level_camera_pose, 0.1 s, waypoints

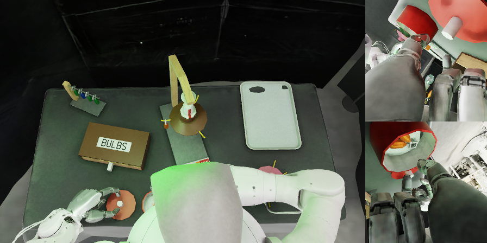R -73 1080 174, -36 87 -34, 68 0 -73, 23, tips -46 -78 197, -44 -108 196, -26 -78 97, -6 -80 91, 13 -86 81. L -232 1107 163, 70 71 4, -6 -1 100, 40, tips -48 73 196, -47 122 197, -25 79 97, -4 81 92, 15 86 82. Camera 1169, 0 92 40, 100 0 0
R482770294464587466568500427023t500500500i500500500m500500500r500500500l500500500 L442777291570571504494499600040t500500500i500500500m500500500r500500500l500500500

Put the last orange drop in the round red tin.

R482770294464587466568500427064t491518503i491477505 L442777291570571504494500600042i500499500
